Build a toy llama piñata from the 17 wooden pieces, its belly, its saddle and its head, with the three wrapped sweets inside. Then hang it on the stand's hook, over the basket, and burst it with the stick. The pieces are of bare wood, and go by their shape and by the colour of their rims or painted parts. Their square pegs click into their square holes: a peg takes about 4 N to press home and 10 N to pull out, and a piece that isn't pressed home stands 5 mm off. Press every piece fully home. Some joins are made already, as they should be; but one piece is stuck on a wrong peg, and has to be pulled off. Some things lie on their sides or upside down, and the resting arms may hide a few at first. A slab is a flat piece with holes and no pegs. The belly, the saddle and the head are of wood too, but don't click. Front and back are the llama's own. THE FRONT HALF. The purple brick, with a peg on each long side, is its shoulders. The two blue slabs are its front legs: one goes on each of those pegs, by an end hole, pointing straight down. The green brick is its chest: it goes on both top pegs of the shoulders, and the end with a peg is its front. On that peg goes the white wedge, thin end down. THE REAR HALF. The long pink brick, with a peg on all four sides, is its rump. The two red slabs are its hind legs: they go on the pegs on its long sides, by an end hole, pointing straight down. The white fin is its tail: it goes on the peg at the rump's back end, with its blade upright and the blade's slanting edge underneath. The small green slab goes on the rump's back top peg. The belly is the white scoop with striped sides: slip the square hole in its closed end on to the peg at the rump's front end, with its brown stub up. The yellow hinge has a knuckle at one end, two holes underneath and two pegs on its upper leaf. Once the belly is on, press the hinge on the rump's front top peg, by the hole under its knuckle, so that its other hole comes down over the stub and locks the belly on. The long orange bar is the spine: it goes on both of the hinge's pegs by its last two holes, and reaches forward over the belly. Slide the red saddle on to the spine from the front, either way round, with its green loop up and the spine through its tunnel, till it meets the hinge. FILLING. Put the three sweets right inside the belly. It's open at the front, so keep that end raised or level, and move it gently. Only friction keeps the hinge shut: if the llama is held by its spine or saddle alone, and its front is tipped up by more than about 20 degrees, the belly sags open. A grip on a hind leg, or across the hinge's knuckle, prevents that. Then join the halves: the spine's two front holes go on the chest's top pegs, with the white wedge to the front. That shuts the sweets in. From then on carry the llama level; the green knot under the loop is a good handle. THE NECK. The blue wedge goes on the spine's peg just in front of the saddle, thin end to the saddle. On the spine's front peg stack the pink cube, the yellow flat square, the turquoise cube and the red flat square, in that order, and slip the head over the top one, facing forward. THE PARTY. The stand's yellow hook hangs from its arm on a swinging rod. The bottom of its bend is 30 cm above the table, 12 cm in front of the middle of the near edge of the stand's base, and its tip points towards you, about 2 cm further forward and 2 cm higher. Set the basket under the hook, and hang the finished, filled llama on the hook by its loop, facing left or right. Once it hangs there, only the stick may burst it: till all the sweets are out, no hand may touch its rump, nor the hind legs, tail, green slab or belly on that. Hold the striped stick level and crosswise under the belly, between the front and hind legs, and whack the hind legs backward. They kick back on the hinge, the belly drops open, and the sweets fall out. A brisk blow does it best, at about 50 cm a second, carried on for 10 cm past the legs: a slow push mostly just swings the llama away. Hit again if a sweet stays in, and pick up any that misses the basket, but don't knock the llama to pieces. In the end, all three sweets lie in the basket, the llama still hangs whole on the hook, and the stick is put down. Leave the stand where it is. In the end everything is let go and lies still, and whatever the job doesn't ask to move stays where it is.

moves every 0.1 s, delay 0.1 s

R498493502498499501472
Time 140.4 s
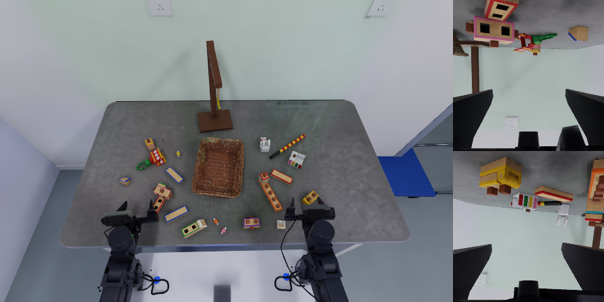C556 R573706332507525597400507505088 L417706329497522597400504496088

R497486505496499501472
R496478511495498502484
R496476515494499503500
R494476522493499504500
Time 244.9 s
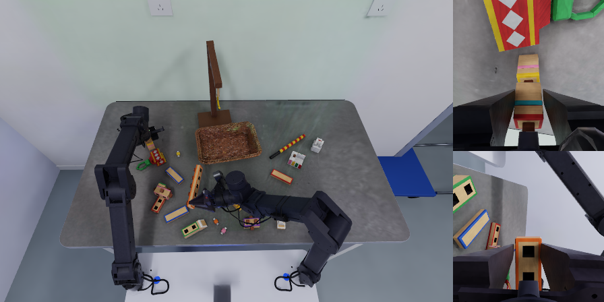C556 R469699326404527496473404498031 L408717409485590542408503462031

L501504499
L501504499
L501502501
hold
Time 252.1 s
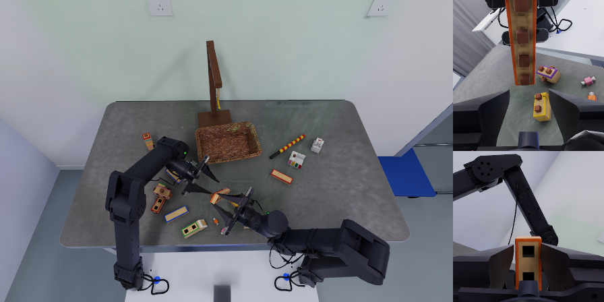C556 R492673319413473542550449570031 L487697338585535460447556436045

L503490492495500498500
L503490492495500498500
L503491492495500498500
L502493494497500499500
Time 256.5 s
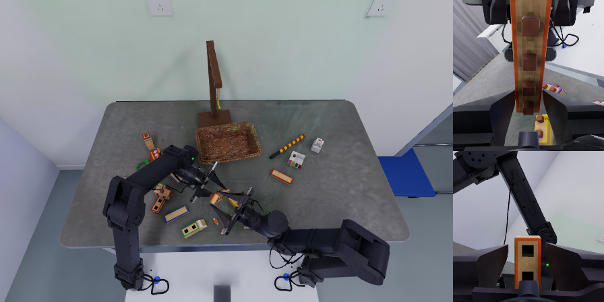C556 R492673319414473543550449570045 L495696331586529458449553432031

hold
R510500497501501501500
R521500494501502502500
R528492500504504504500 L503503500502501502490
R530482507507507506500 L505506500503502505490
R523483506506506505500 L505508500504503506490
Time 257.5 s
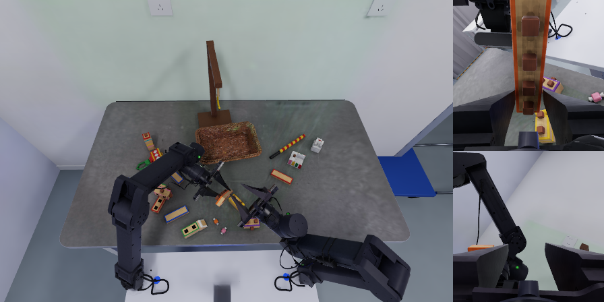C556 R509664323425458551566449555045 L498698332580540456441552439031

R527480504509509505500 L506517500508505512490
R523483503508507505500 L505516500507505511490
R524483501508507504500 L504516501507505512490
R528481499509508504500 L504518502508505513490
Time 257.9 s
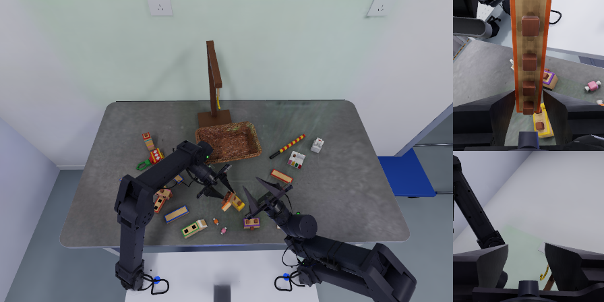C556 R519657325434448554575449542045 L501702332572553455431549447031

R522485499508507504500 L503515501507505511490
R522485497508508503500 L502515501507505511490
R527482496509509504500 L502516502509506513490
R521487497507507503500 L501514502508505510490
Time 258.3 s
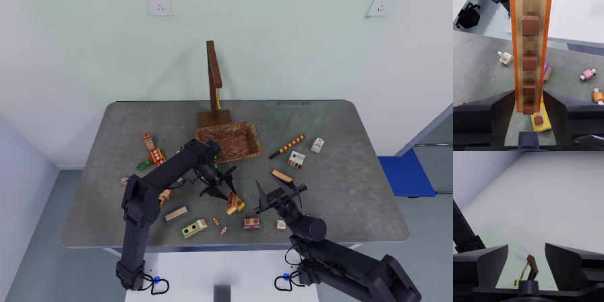C556 R529650325444438555582451527045 L503705333562565456422544457031

R521488494508507502500 L499510501517518496490
R526485491510509502500 L498507502526532484490
R519488492508507502500 L498506502522527486490
R506496496503503500500 L498506502525531484490
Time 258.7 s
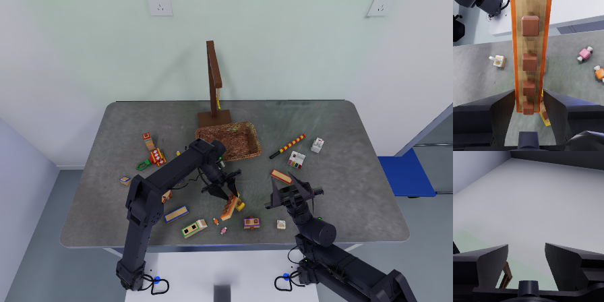C556 R538644323454429553587452512045 L504707333557570457419557487031

L498506502530538480490
L498505501535545475490
L499505501537547474490
L499505501537548473490
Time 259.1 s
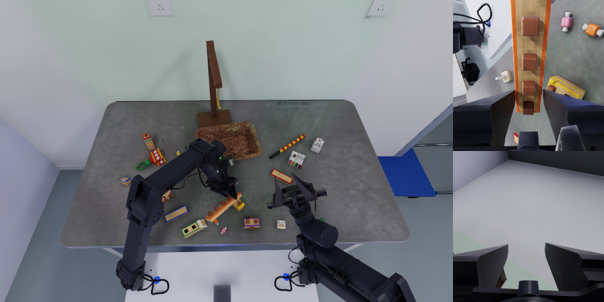C556 R539643322455428553587452509045 L504708334556571456445571544031

L499505501537548473490
L499504501537548473490
L499504501537548473490
L499504501537548473490
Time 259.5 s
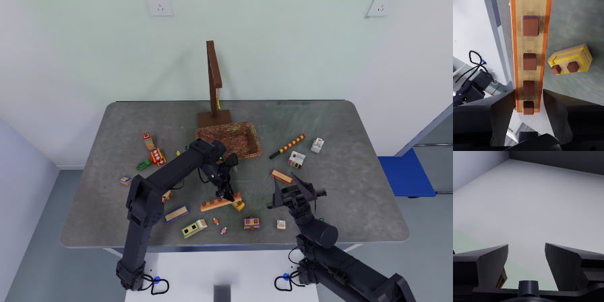C556 R539644323455428553587452510046 L505707335555571456508548587031

L500504500537548473490
L501506500526533486490
L501509501516518499490
L502511503512509508490
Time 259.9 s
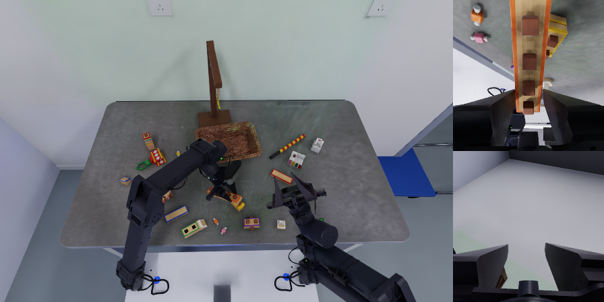C556 R539644323455429553587452510046 L506707336553574458557506582031

L503514503511508512490
L503514504512508514490
L502514504512507514490
L501513505513507514490
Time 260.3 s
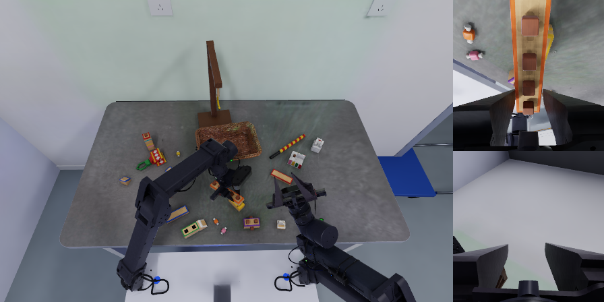C556 R539644323455429553587452510046 L509710336538585465566501575031

L501511506514507514490
L500514505510505511490
L499516503506503508490
L498516503503502505490
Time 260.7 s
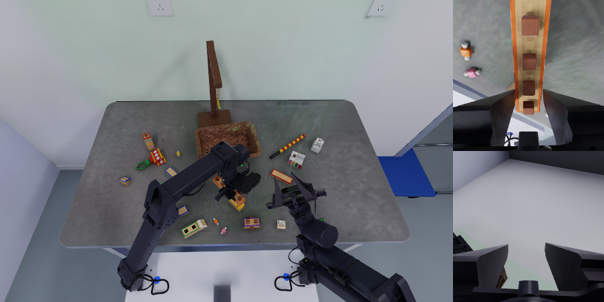C556 R539644323455429553587452510046 L511713337524594475572500570031

L499513503503502504490
L500513502503501503490
L500513502503501503490
L500513502503501503490
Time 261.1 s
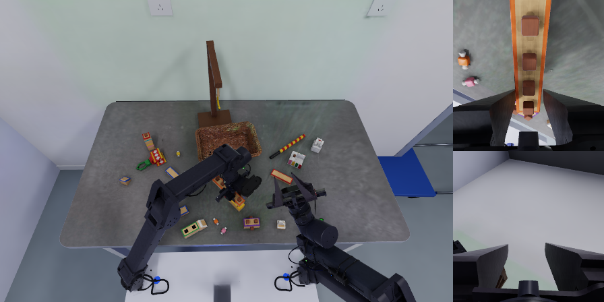C556 R539644323455429553587452510046 L511716338520596478573501569031

L500511502502501503490
L499509502
L499506502
L499504501
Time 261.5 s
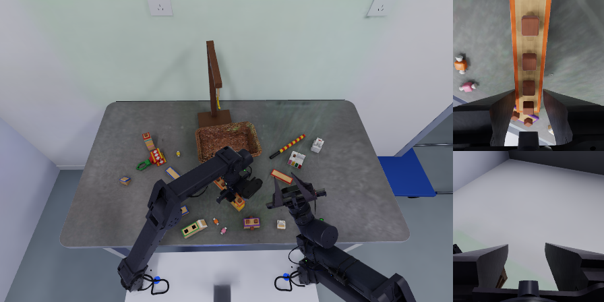C556 R539644323455429553587452510046 L511719338518596479573501568031

L499504501
L498504501
L498504501
L498504501
L498504500
L498504501
L498504501
L498504501
L498504501
L498504501
L498504501
L498504501
L498504500
L498504501
L499504500
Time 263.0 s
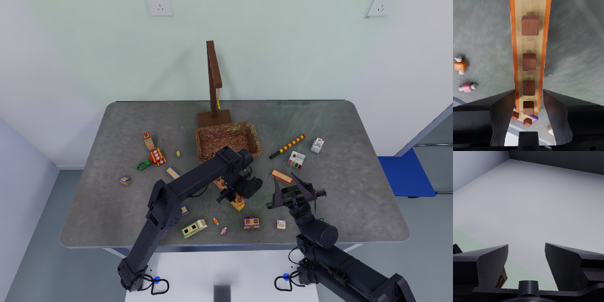C556 R539644323455429553587452510046 L511719338518596480573501568031

L499503500
L500506500
L501509501502500502490
L501508501
L500506501
L500504500
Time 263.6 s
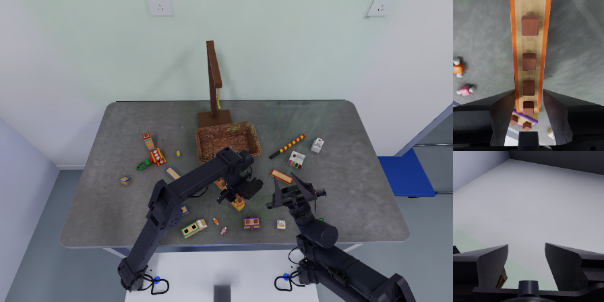C556 R539644323455429553587452510046 L512720339517597481574500568031

L499503500
L499503500
L499503500
L499503500
L499503500
L499503501
L500503501
L500503501
L500503501
L500503501
L500503501
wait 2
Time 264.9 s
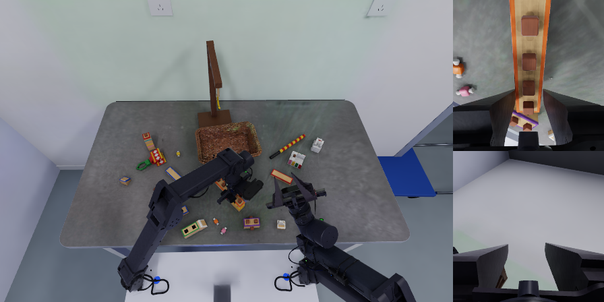C556 R539644323455429553587452510046 L512721339516597481574501568031

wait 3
L499501500
L500502501
L499503500
L499503500
L499503500
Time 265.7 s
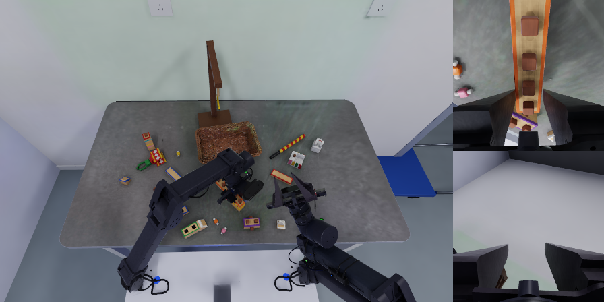C556 R539644323455429553587452510046 L512721339516597482573501568031

L499503500
L499504500
L499504500
L498505500
L499504500
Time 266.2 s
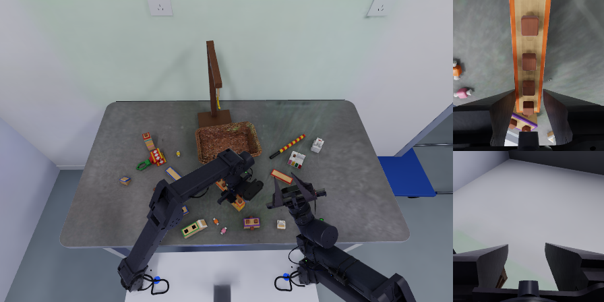C556 R539644323455429553587452510046 L512722339516597482573500568031

L499504500
L498504500
L499504499
L499504500
L498504500
L498504500
L499504499
L499504499
L498504500
L499504500
L499504500
L498504500
L498500499
L498495499
L499495500
L499496500
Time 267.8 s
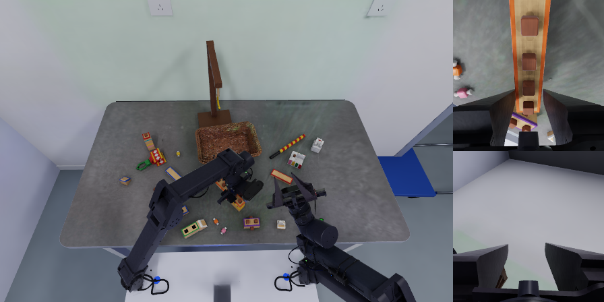C556 R539644323455429553587452510046 L512721339517597482573500568031

L498499499
L497501499
L498500499
L498500499
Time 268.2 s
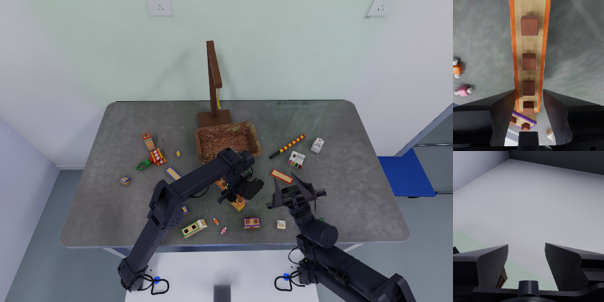C556 R539644323455429553587452510046 L512721339516597482573500568031

L498500499
L498500499
L498501499
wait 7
L499500500
L499502499
hold
hold
L502499501
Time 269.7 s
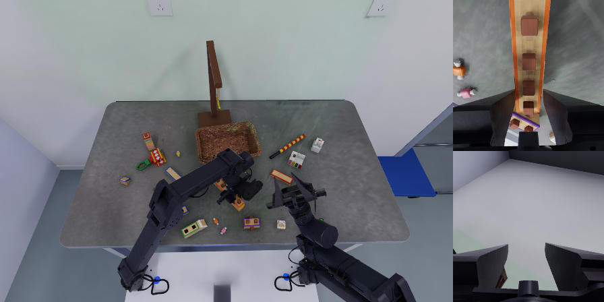C556 R539644323455429553587452510046 L511722338515597481573502568031

L502500501
L501501501
L501502501
L502502501
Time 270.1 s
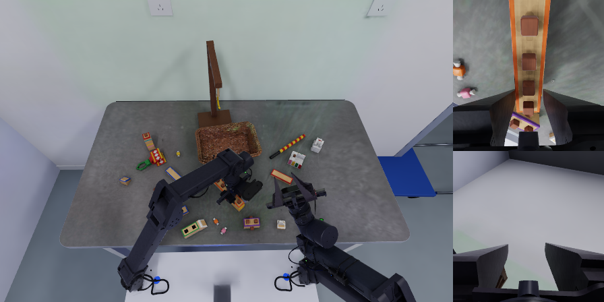C556 R539644323455429553587452510046 L511722338515597481573502568031

L502503501
L501504501
L502505501
L502504501
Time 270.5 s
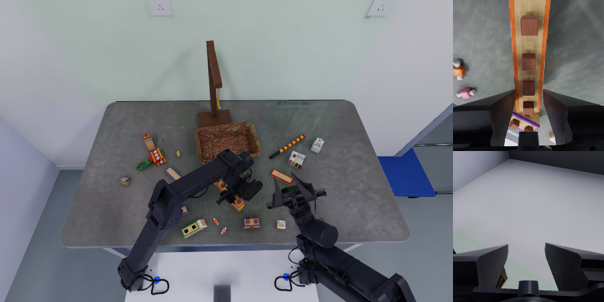C556 R539644323455429553587452510046 L511722338516597481573501568031

L502504501
L502504501
L502504501
L502504501
L502504501
L502504501
L501504501
L502504501
L501503501
L501503501
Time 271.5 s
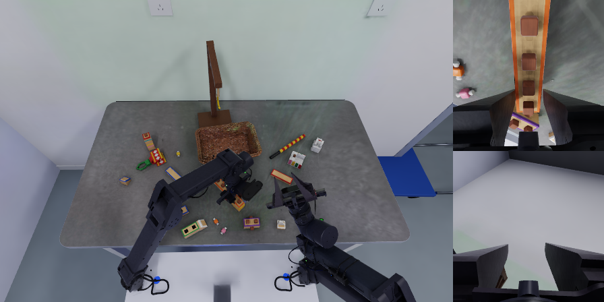C556 R539644323455429553587452510046 L511722339516597482573500568031

L501504500
L501504500
L501504500
L500504500
L500499500
L500495500
L501495500
L501495499
L500495498
L498496498
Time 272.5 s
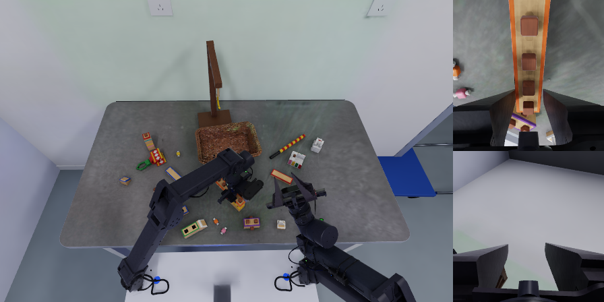C556 R539644323455429553587452510046 L512721339517597482574500568031

L498496498
L498496498
L498497499
L498497498
L498496498
L498497498
L498497498
L498496499
L498496499
L498496498
L498497498
L498497498
L498497498
L498497498
L498496499
L498497498
L498498499
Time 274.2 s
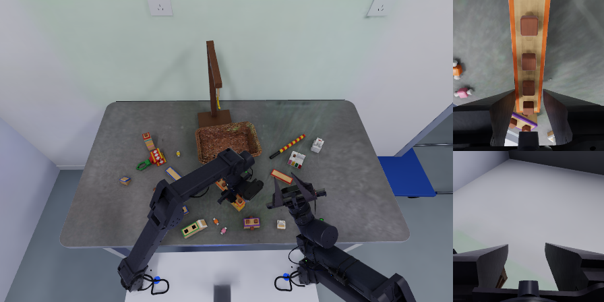C556 R539644323455429553587452510046 L512722339516597481574501568031

L499498499
L500497500
L499497500
L500497500
L500497500
L500497500
L500497500
L500497500
L500497500
L500497500
L500497500
L500497500
L500497500
L500497500
L500497500
L500497500
L499498500
L499498500
L500498500
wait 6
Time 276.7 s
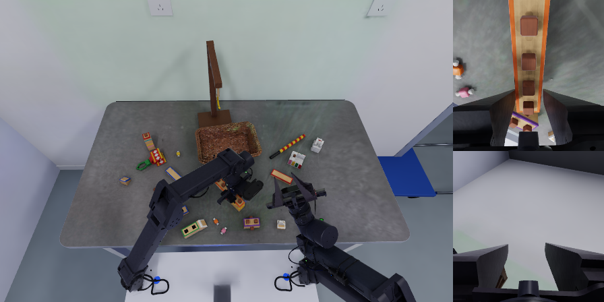C556 R539644323455429553587452510046 L512721339516597481574501568031

hold
L500499499
L500500499
L500502500
L500504500
L500505500
L500505500
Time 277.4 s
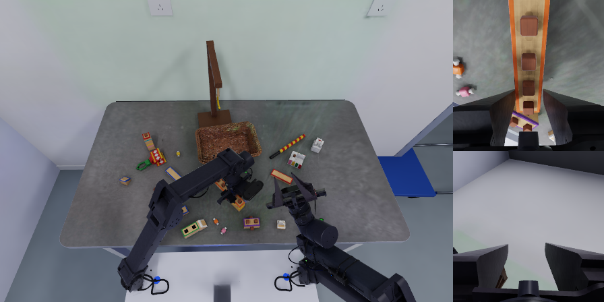C556 R539644323455429553587452510046 L512721338516597481574501568031

L500504501
L501504501
L500504501
L500504501
L501504501
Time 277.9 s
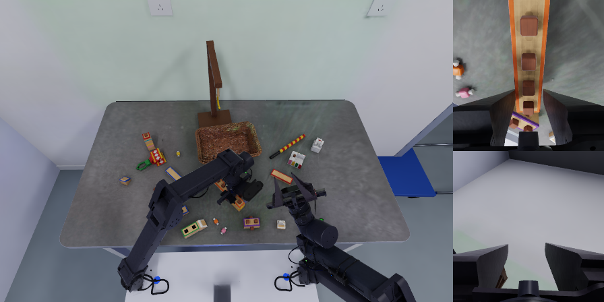C556 R539644323455429553587452510046 L511722338516597481574501568031

L501504501
L500504501
L500504501
L500504501
L501504500
L501504501
L500504501
L500504500
L501504501
L500504501
L500504500
L501500500
L500495500
L501495502
L500498503
L500502502
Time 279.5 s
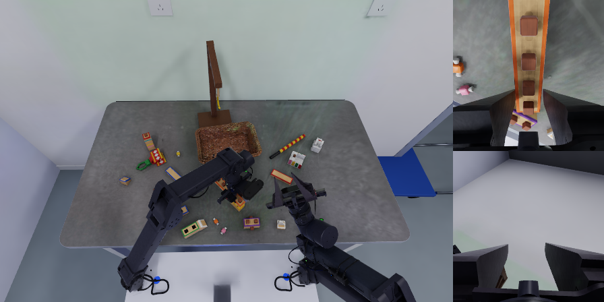C556 R539644323455429553587452510046 L512719339517597482573500568031

L499505501
L499504501
L499504501
L499504500
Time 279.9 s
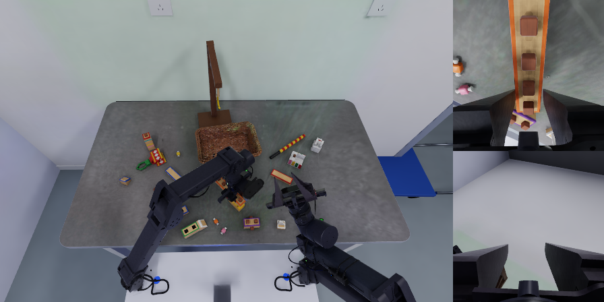C556 R539644323454429553587452510046 L512719339517597482573500568031

L499504500
L499504500
L499504500
L499504500
L499504500
L499504500
L499503500
hold
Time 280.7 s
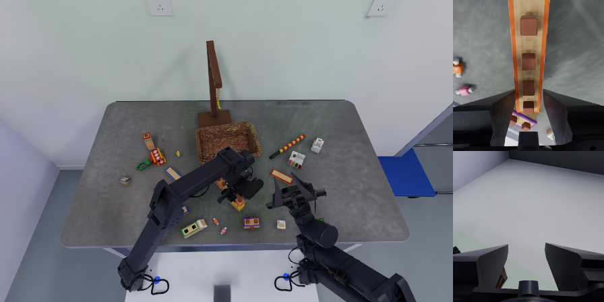C556 R539644323454429553587452510046 L512720339516597481573501568031

hold
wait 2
L501502500
L500503500
L500503500
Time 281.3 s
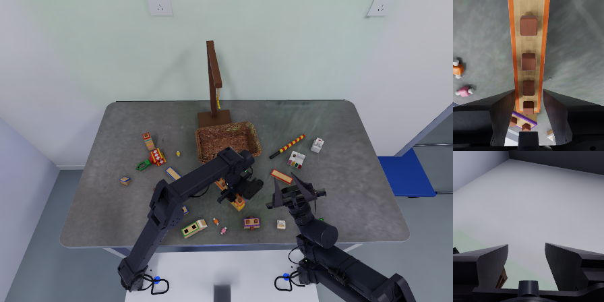C556 R539644323454429553587452510046 L512721339516597481573501568031

L501503500
L501502500
L500502500
L500502500
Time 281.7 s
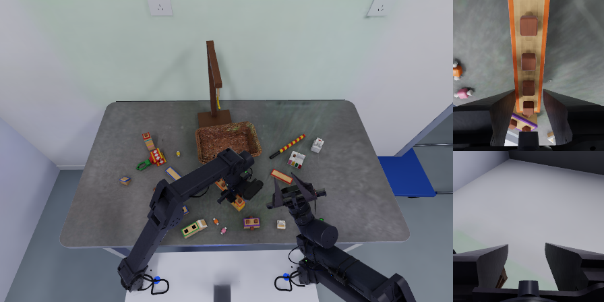C556 R539644323454429553587452510046 L512722339516597481573501568031

L500502500
L501502500
L501502500
hold
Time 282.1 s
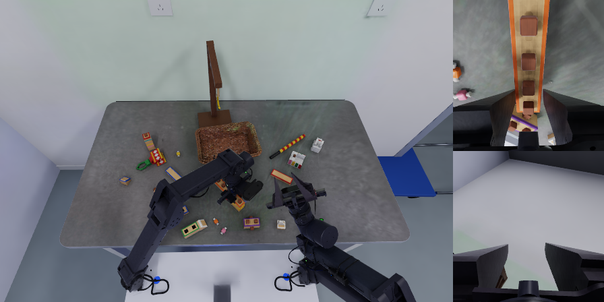C556 R539644323454429553587452510046 L512723339516597481573501568031

hold
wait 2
L499505500500500501490
L497510500500499502490
L496513500500499503490
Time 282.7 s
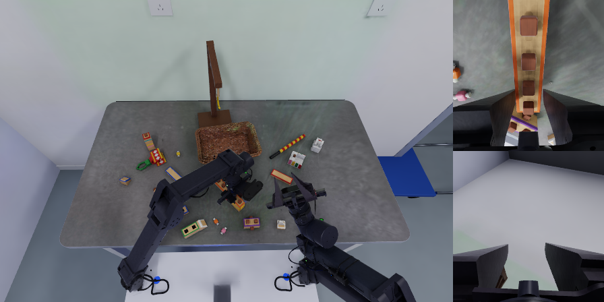C556 R539644323454429553587452510046 L512723339516597482573501568031

L495516500500499504490
L494515500500500504490
L495514500499500503490
L495513500499500503490
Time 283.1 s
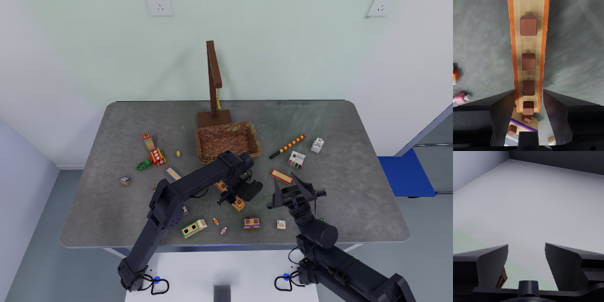C556 R539644323454429553587452510046 L512725339516597482573501568031

L495513500500500503490
L495513500500500504490
L498505500500500502490
L501498500500500500490
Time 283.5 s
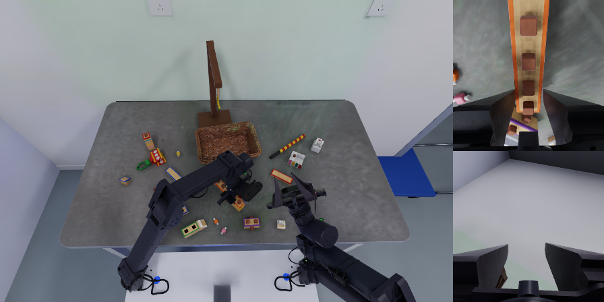C556 R539644323454429553587452510046 L512725339516597482573500568031

hold
hold
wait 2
L500500500500500500516
L500500500500500500516
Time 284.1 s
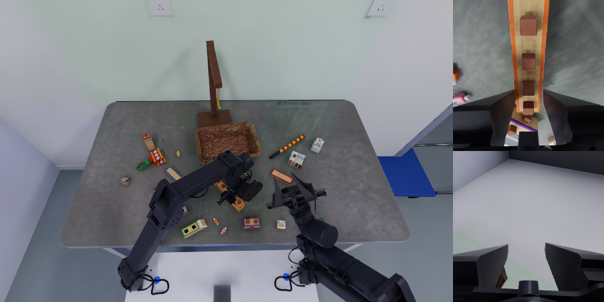C556 R539644323454429553587452510046 L512725339516597482573501568032

L500500500500500500513
hold
hold
hold
